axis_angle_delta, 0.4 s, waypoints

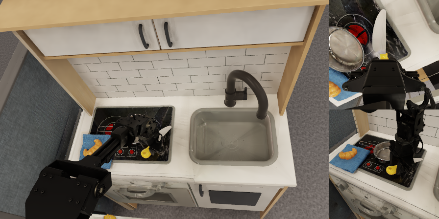R 267 -25 109, 2 10 -100, -54 -84 -9, 23. Camera 1 -237 808, 48 23 -85, 13 -97 -19

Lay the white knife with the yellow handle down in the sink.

position: 0.2 -0.5 2.6; rotation: -0.33 -0.94 -0.05 1.5; gripper: 0.6
